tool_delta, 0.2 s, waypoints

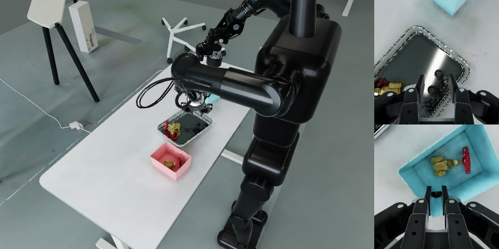R 102 856 1163, -10 99 -3, -15 1 99, 17. L 29 867 947, 5 90 43, 99 0 -11, 39. Camera 956, -1 70 71, 100 2 0

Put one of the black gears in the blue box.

R494511500500499499483 L510505508500501502501
